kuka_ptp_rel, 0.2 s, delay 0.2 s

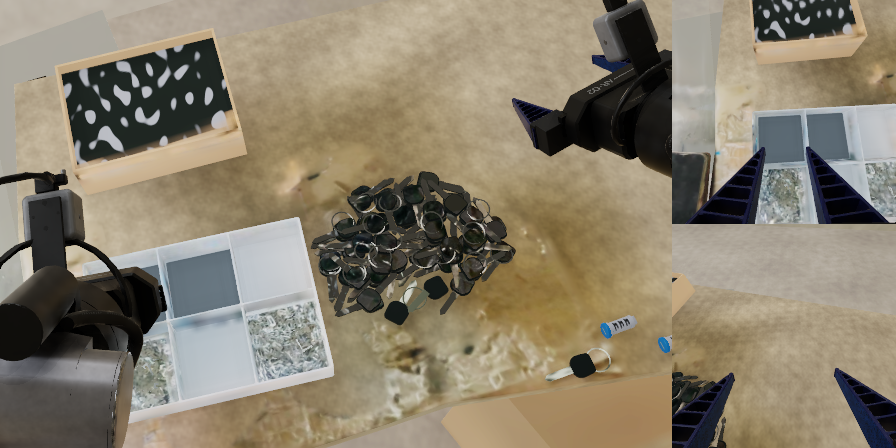R joints -23 -38 -10 -104 -47 67 -96, 538 -313 125, 78 23 -58, 27 -96 -1, 103. L joints -31 15 -2 -124 14 108 74, 449 178 111, 58 -8 -81, -9 -100 4, 42. Camera 158 36 854, 36 -10 -93, -27 -96 0

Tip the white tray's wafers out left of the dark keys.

L: PTP_REL {A1 -4.01, A2 0.65, A3 -2.62, A4 6.45, A5 3.63, A6 -0.02, A7 -2.24}
L: GRIP(32.4)
